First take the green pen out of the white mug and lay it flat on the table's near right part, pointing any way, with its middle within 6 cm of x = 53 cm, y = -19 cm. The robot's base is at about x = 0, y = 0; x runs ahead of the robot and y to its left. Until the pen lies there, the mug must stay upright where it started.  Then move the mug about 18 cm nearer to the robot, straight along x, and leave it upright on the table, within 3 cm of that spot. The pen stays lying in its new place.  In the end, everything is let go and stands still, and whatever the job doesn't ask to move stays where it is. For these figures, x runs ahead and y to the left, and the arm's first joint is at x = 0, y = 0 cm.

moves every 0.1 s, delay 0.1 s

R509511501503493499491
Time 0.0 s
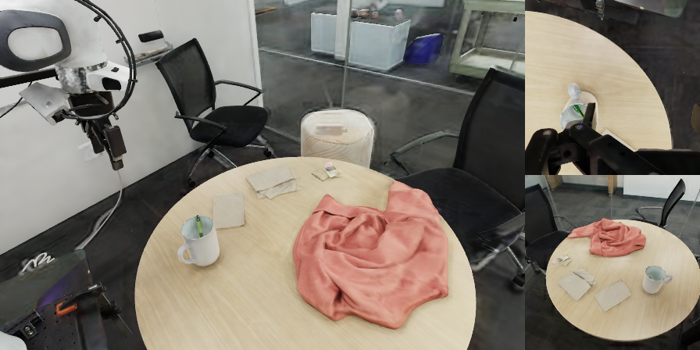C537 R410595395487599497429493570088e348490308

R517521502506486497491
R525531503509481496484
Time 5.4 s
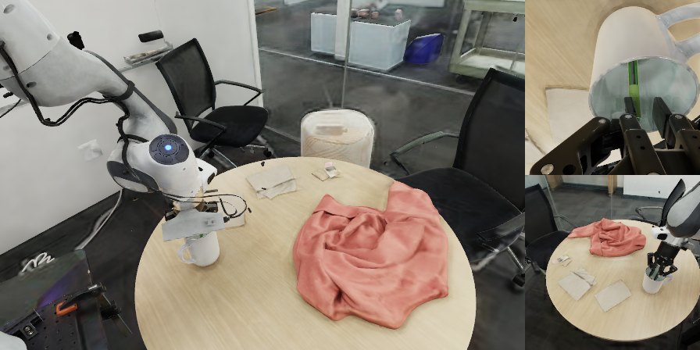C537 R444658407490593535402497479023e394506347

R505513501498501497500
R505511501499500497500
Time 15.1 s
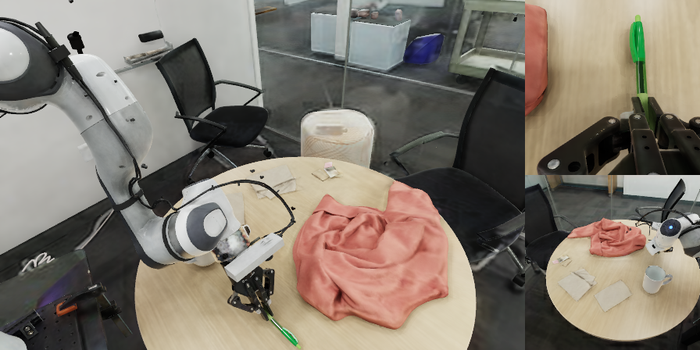C537 R491680351538583459426500432010e403535372

R502509503
R501505502
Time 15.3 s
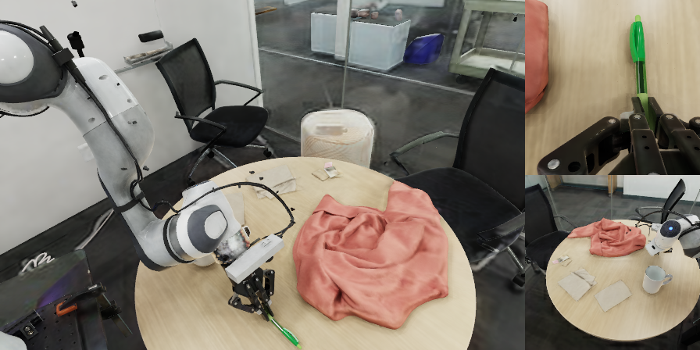C537 R491682352538583459427500432010e403536372

R501502501
hold
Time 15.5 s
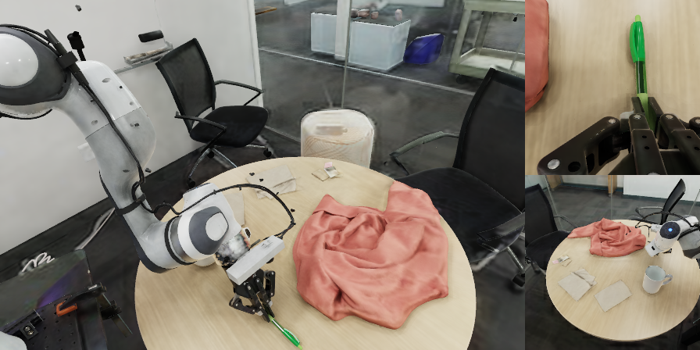C537 R492683352539583459427500431010e404537373

hold
hold
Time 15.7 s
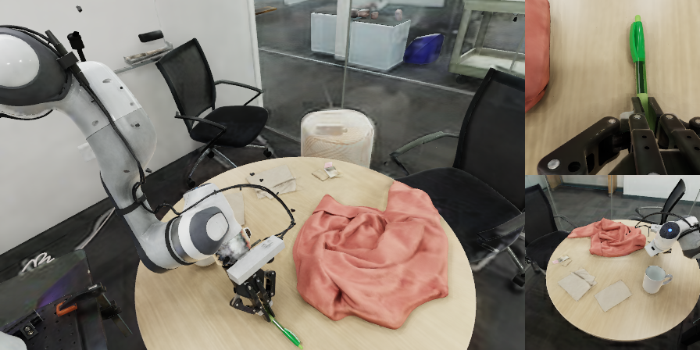C537 R492683352539583459427501431010e404538373

R498499500
R498499501
R498499501
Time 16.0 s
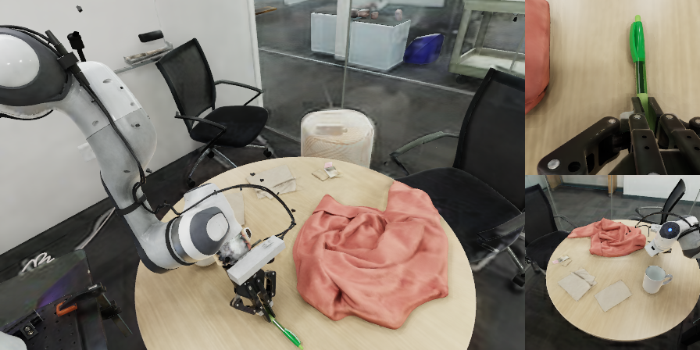C537 R492683352539583460427501432010e404538373

R498499501
R498499501
R498498501
R499498501
R499498500
R499499499
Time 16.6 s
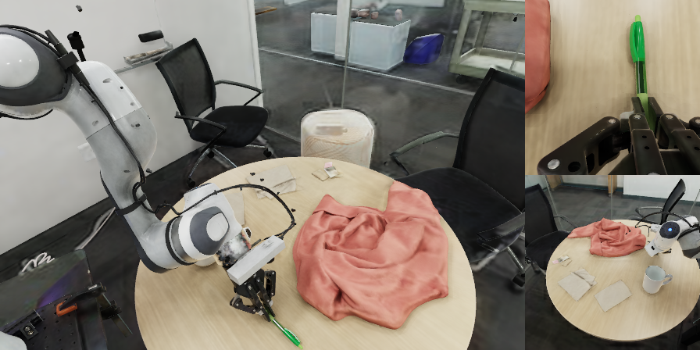C537 R492683352539583460427501432010e404537372

R498499499
R498500499
